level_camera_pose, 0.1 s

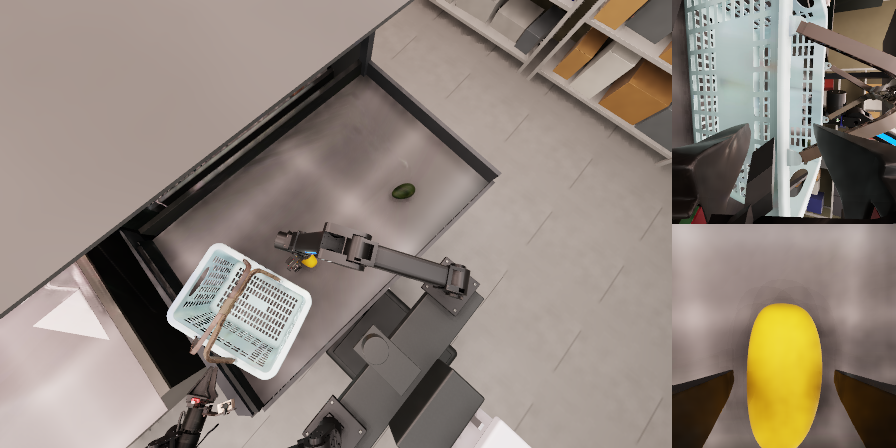R -120 1035 111, -4 100 -8, -68 -8 -73, 74. L -381 873 -260, 16 33 93, 16 -94 31, 54. Camera 1079, 0 97 23, 100 0 0
R470759278496600492432492427074 L405718185516533593516406531054

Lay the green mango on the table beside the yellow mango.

R472750281495600492435491425075 L405718185516533593516406531053
